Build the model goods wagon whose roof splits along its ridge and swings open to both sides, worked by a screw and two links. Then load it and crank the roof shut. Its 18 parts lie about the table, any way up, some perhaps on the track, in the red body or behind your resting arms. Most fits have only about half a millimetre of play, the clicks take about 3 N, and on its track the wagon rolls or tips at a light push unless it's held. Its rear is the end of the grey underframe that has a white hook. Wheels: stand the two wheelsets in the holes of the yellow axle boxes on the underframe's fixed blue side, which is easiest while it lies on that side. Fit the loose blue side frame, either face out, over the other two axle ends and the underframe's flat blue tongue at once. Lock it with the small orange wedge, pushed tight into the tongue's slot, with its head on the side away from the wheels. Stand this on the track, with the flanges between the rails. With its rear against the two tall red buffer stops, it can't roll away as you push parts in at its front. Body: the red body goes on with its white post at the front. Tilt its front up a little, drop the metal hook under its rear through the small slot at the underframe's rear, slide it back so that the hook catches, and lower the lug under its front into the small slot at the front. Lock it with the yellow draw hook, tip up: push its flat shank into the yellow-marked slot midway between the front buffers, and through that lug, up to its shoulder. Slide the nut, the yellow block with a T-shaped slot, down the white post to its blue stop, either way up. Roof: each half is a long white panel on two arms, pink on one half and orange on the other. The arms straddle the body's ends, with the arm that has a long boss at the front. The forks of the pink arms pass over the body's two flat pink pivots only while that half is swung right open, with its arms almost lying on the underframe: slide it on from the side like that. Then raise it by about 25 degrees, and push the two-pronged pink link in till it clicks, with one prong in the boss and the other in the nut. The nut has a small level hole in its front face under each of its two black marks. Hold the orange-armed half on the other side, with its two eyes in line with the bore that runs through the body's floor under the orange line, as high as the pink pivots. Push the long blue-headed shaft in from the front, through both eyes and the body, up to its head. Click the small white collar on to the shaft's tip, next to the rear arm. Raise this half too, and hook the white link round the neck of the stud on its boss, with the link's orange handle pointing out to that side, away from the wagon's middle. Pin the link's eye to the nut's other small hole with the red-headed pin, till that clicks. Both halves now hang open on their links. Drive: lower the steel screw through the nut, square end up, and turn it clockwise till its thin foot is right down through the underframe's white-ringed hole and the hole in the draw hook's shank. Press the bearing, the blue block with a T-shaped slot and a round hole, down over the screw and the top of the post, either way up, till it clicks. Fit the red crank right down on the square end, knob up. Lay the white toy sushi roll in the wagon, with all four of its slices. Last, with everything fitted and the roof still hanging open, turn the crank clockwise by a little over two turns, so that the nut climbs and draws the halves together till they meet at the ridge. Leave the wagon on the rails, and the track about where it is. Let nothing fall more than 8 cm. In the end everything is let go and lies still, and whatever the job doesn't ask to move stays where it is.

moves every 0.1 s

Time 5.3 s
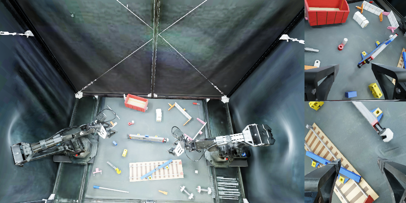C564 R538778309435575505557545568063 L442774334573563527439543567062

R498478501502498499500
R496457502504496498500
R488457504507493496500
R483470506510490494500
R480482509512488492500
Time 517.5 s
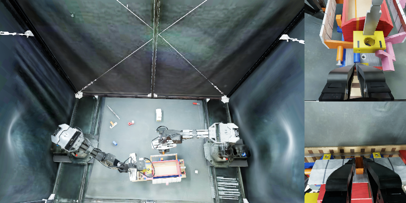C564 R527784303499596473600503505011 L492791278569573502493505600000

L501501504
L499500503
L500499503
L501499503
L501500502
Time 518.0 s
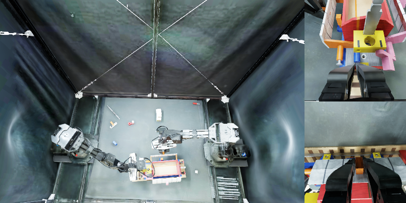C564 R527784303499596473600503505011 L492791278568573502493505600000

L501499503
L501499503
L501499502
L500499503
L502498503
L500499503
L501499503
L501499502
L501499503
L501499503
L501499502
R502503501499500500490 L501499502
R503506500497500499490 L501499502
R504506501497500498490 L501499502
R504505501497500498490 L501499502
R504505500496500498490 L501499501
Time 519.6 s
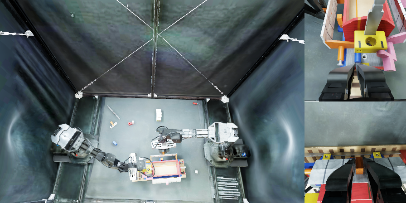C564 R527785303499595470600503505011 L492791278568573502492505600000

R504505500496500498490 L500499501
R504506501496500498490
R504505500497500498490
R504504500 L501499501
R502501500500500499490
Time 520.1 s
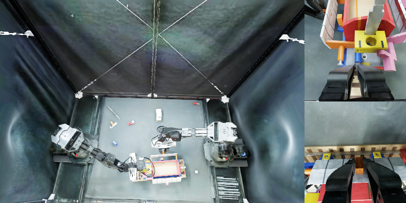C564 R527786303499594466600503505011 L492791279568573502492505600000

R501499500500499500490
R500499500500500500518
R500499500500500500518
R501500500500500500515 L501499502
hold
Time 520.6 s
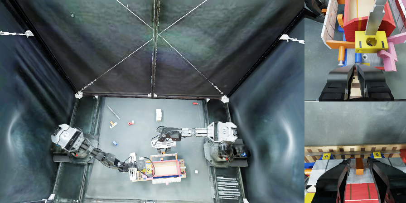C564 R527786303499594466600503505028 L492791279568573502492504600000

hold
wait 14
R499488503
R499476507
R496460509
R495450510
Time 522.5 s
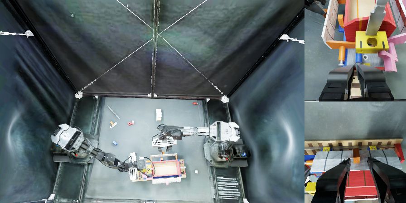C564 R528778305500594466600502506028 L492791279568573502492505600000

R497440506
R499434502502501501500
R515442492508503501500
R529454482513504500500
R535472474515503501500
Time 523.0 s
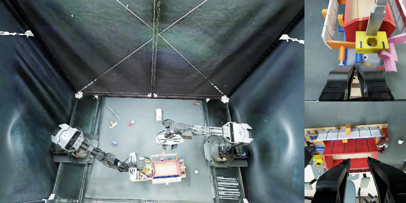C564 R534753302498597475600503501028 L492791279568573502492505600000

R537490474515503499500
R536500478514504499500
R524503486510502499500
R523503487510502499505
R527504484512504498505
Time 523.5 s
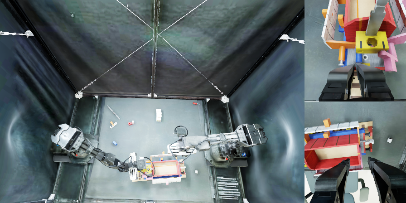C564 R547750293497600491600503497030 L492791279568573502492505600000

R532504479514504498500
R524504484510501498500
R524504486511501498500
R528504486512504499500
R534504479514504498500
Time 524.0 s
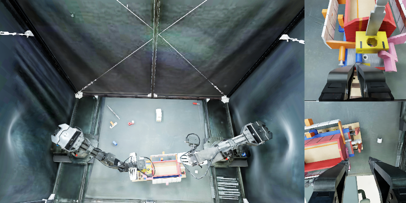C564 R561750282498600509599503490033 L492791279568573502492505600000

R525504484511502498500
R523504486512502498500
R527504486513504498500
R533504481515503498500
R525503486512501498500
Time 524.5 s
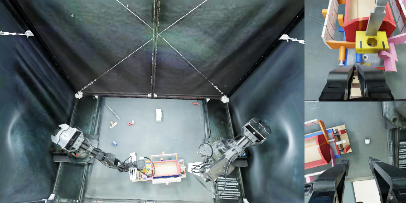C564 R574749273499597524599505486033 L492791279568573502492505600000

R523512487511502498505
R523522487512504498505
R527527484514503498500
R520534489511501498500
R510540495507500498500
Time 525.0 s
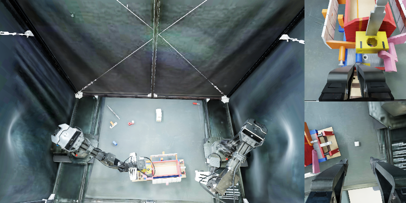C564 R583758266501593536598506483037 L492791279568573502492505600000

R504545499505501498500
R502534500504501499500
R502534500503500499500
R501538500
R501542501
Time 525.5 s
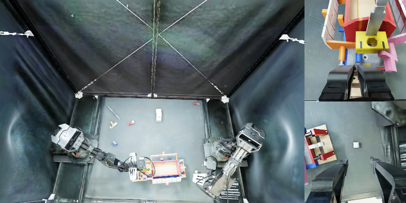C564 R584773265502593538598505482037 L492791279568573502492505600000

R501534501
R501529502
R501527503
R502525503
R502522503
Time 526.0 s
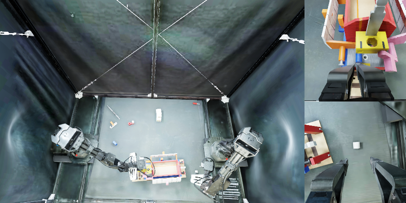C564 R584784265502593538598505483037 L492791279568573502492505600000

R502519503
R502516503503501499500
R502514503
R502513503
R502513504
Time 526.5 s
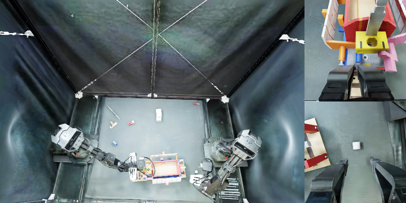C564 R584788265502593538598505482037 L492791279568573502492505600000

R502513503
R501510503
R502508504503500499500
R502506504
R502505504
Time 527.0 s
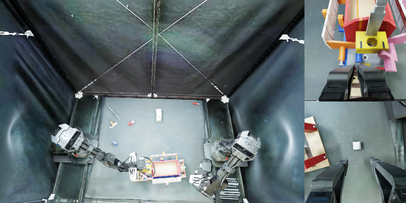C564 R584790265502593538598505482037 L492791279568573502492505600000

R502505504503500499500
R502505503
R502505503
R502504503
R502504503
R502504504
R502504503
R502504503
R502504504
R502504504503500499500
R502504503
R502504503
R502504504503500499500
R502504503
R502503502
R502503503
R502503503
R502503502
R502503502
R501503502
R501503503
R501503502
R502503503
R502503503
R502511508502499499500
R503518513503498498500
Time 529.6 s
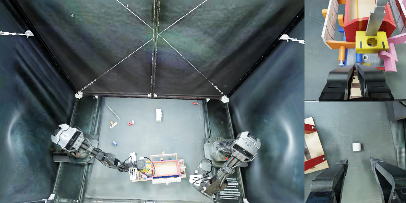C564 R584792266502592539598505483037 L492791279568573502492505600000

R503517512503498498500
R502516512503498498492
R502516512503498498492
R501513510502499499495
R501512509
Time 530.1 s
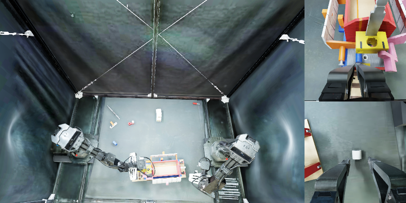C564 R584798269501592540599505486030 L492791279568573502492505600000

R501511508
R502510509
R502509508
R502510508
R501508507
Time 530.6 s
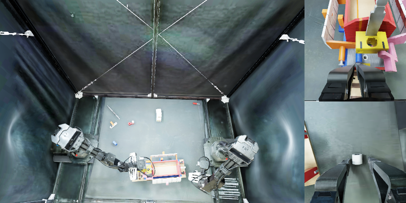C564 R585801270501592540599505487030 L492791279568573502492505600000

R501505506
R502504506503501499500
R501502503502501499500
R500500501501500499500
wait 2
R500501502
hold
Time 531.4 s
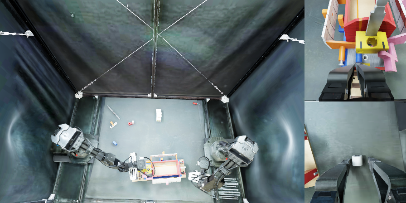C564 R585801271501591540599505487030 L492791279568573502492505600000

hold
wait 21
R499501499
R498501497
R498501497
R498501497
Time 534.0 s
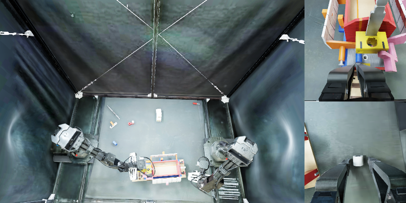C564 R584801271502591541599504486030 L492791279568573502492505600000

R499501497
R499501497
R500500497
R500500498
R500500498499500501470
R500500499499500501470
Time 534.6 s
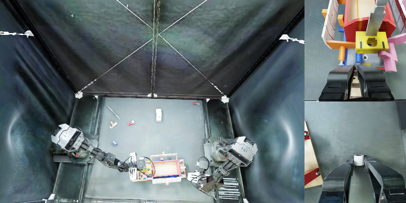C564 R584801270502591541599505486017 L492791279568573502492505600000

R501500498499500500483
R502500498499500500484
R501500499500500500484
R502500499500500500484
R501500498
R502500499
R501500498
R502500499
R502500498
R502500498
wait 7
R501486498
R501472498
R499455498
R499448498
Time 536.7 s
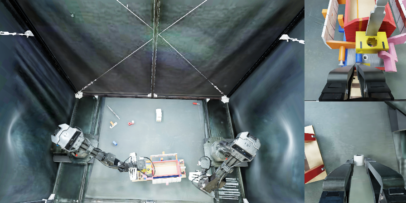C564 R584794270502591541599504485016 L492791279568573502492505600000

R496447500499494501490
R494450501499488501490
R491466502499482501490
R489480504500479501490
R487491504500478501490
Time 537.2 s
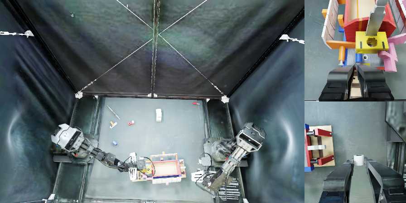C564 R581777272494592540600503507016 L492791279568573502492505600000

R487495505500477501490
R489498506501477501490
R489499506501477502490
R489499506501477502490
R489499506500477501490
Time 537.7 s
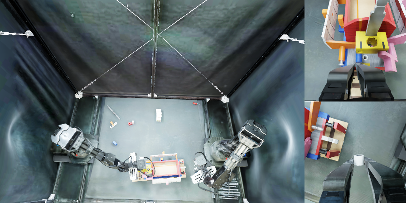C564 R577777274482592536593504537016 L492791279568573502492505600000

R489499506500477501490
R489499507501478501490
R488499507501478502490
R488499507500478502490
R488500507500478501490
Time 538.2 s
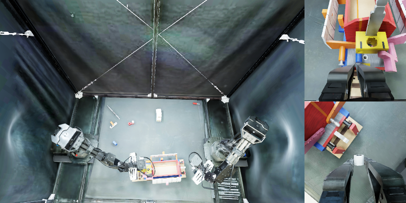C564 R572776276470592526573505568016 L492791279568573502492505600000

R487499507500478501490
R487499508501479501490
R488499507500479502490
R488499506500479502490
R489500506500478501490
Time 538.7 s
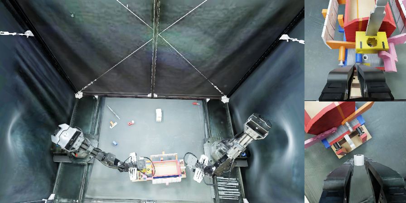C564 R566776279462592513543505590016 L492791279568573502492505600000

R488500506500478501490
R489501506500479501490
R489500507499479501490
R490500507499479501490
R489504507499480500490
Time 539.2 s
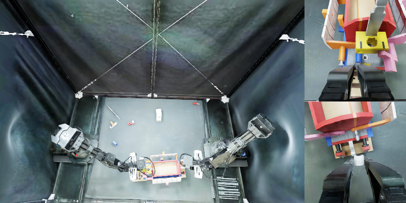C564 R560776281459591499508504600016 L492790279568573502492505600000

R490509506500482499490
R492508503499488500490
R494509501499495500490
R496509500500498500490
R496510501
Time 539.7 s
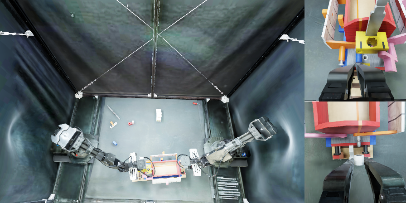C564 R557779282460592493494505600016 L492790279568573502492505600000

R496510502
R497508502501499500490
R498505502
R499503502
R497499500499499501490
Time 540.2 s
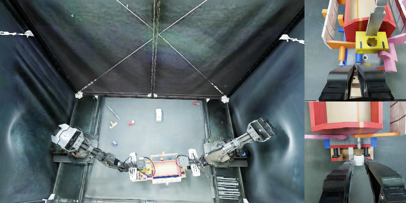C564 R556781282461592493493504600016 L492790279568573502492505600000

R497497499499499502490
R498498500
R498498500
hold
hold
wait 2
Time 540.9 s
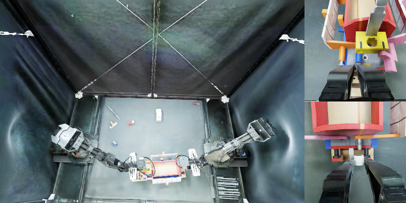C564 R556781282460591492492505600016 L492790279568573502492505600000

hold
hold
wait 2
R500504502500501499490 L500501498
R501509504501502498490 L501501495
R500508504 L500502494
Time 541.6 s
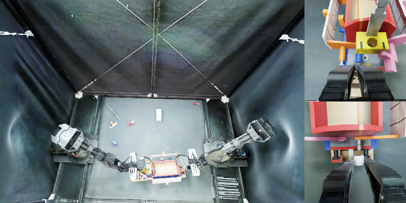C564 R556782282460591493493505600016 L493790279569573503491505599000

R500508503 L501501495
R499507502 L500502495
R499508503500501499490 L499501495
R498508503 L499501497
R499505503 L499501496
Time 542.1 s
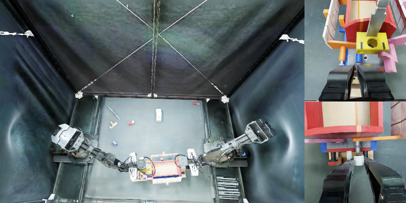C564 R555784282460591493494505600016 L493790279569573503490505599000

R500503502 L500501496
R500501500 L499501497
R498498498500500500490 L499501497
R499498499 L499501497
R498498499 L499501497
R498498499 L499501497
R498498499 L499501497
R498498499 L499501497
R498498499 L500500497
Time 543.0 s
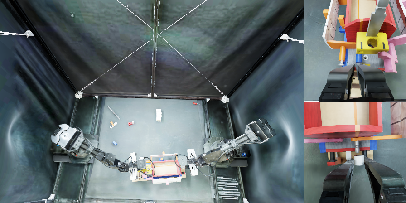C564 R555785283461592493494505600016 L493790279569573503491505599000

R498498499 L499501496
R498498499 L499500497
R498498499 L499501497
R498498499 L500500496
R498498498 L500500497
R498499499 L499501497
R499499499 L500501497
L500501497
R498498499 L500500497
R498499499 L500500497
R497499497 L500501497
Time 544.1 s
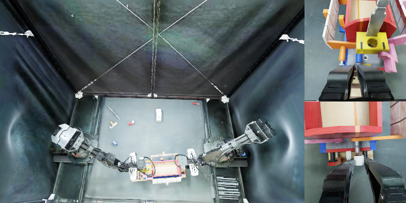C564 R555784283461592493494505600016 L493790279568573503491505599000

R495500496 L499501496
R495500496 L499501497
R495499496 L500501497
R497499496 L500501497
R498500497 L500501497
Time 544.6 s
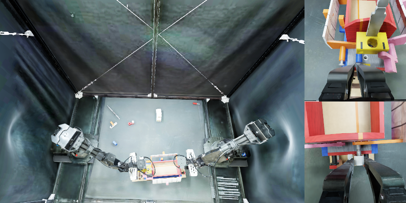C564 R554784282461592493495505600016 L493790279568573503491505599000

R499499499 L499501497
R500499500 L499501497
L500501498
L500501497
L500500497
L499501498
L500500497
L500501497
L500500496
L499501498
L500501497
L500500497
L499501497
L500501497
L500501497
L500500498
R497501499 L500500497
R495501500 L500500497
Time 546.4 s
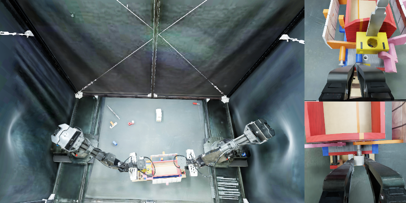C564 R553784282460592493494505600016 L493790279568573503491505599000

R493500500 L500501497
R492499500 L500501497
R492499499 L500500498
R493500499 L500501498
R492499499 L500501498
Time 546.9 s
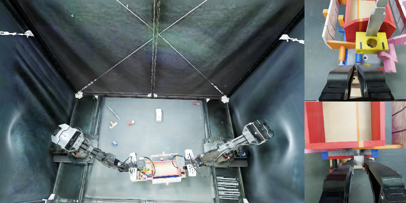C564 R551785282460592493494505600016 L493790279568573503491505599000

R492500499 L500500498
R492499499
R493500499 L499501498
R492500500
R491500500
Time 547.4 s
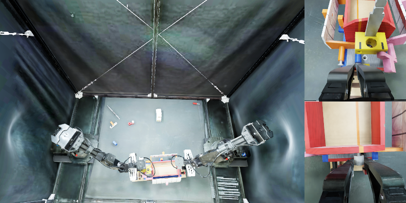C564 R550785281461592493493505600016 L492790278568573503491505599000

R492500500
R492500500
R496499499
R499499500
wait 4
R500500500500500500514 L499500500
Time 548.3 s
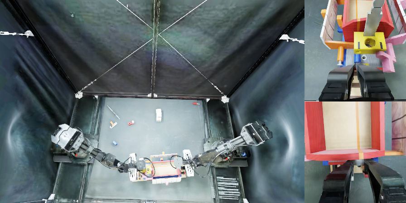C564 R549785281460592493494505600017 L492790278568573502492505600000

R502500500500500500509 L497500500
R501500500500500500507 L496499500
L495499500
L494500500
L495499500
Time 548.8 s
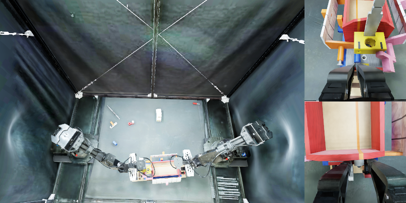C564 R549785281460592493493505600025 L492790278569573502491505600000

L495499501
L495499499
L495499500
L496499500
L495499500
L495499500
L495499500
L496499499
L496499499
L496498499
L496499499
L495499499
L496499499
R505488500 L484491498500501499500
R510477500 L472484498
R511466499 L467475501501507496500
R509459498 L465472505501514494500
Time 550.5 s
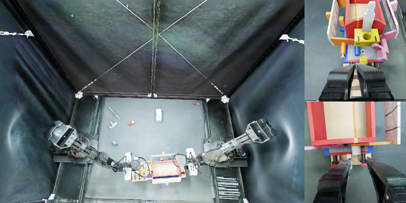C564 R553777283461592494495505600025 L485784278571570499497505600000

R503454498499500501500 L471475510502515493500
R499454499499502500500 L477481514502513493500
R496454499498502500500 L481485517503512493500
R495469499 L487493512502508496500
R491478502497506497500 L484491517504509494500
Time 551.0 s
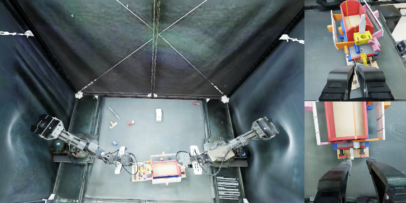C564 R554762283462592493497506600025 L478775282577563487515503599000

R487481506494512494500 L478488523506511492500
R486485507495511494500 L480490523505509493500
R487490506495511495500 L480493525506507493500
R487495505495511494500 L477495528508507493500
R487496506494512494500 L475495532509507492500
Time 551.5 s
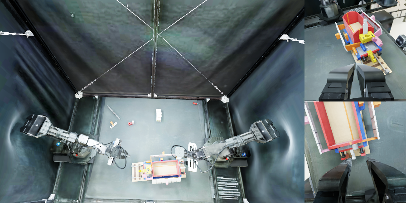C564 R550758286471595491516514598025 L470768293583552480529490595000

R486496507494512494500 L475498535510504493500
R486496507494512495500 L475500536510502494500
R487496507494512494500 L475502536511501495500
R489496505495508496500 L483504525507500498500
R489496505495508497500 L483508525507498500500
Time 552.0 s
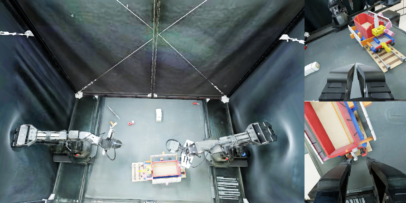C564 R547759290478597488533519592025 L462765308588545485530472591000

R488495505495510496500 L481509528509498500500
R487496507495511495500 L478510536511496500500
R488496505496508497500 L483509527507496501500
R489496505496508497500 L484511526505496503500
R488496505495510496500 L482513527506496505500
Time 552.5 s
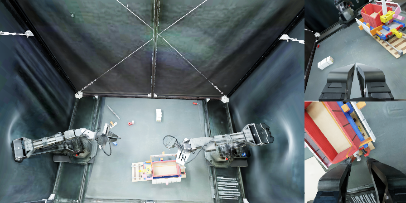C564 R544759292484597484547522585025 L455765320589546495527458587000

R487496507494512495500 L478515536507493506500
R489496506496509497500 L484512525504495505500
R489496505496508496504 L485514524501496506500
R489496505495509495500 L484516526500497508500
R487496507494511495500 L480517535499495510500
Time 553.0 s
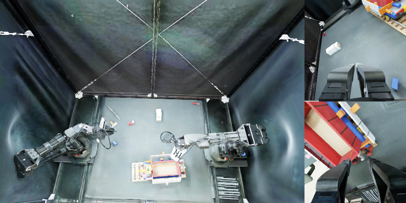C564 R541760295490597479561523576028 L447770333584554505526453584000

R489495507496508497500 L487511526499496507500
R490495506496508497500 L487512524496499507500
R488496506495510496500 L486515526493502509500
R487497507494512495500 L482518534491501510500
R489496506496508497500 L488513523493500506500
